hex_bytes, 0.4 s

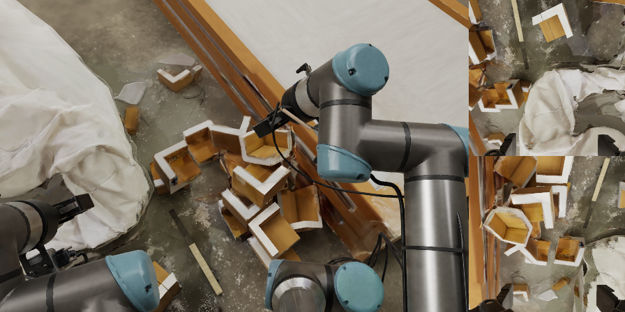R 84 629 473, -32 87 37, -76 -1 -65, 88. L -330 631 246, -12 88 45, -89 10 -44, 87. Camera 1257, 0 86 51, 100 0 0

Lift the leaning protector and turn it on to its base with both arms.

80080080080080080000052A425C6BA018849B7000
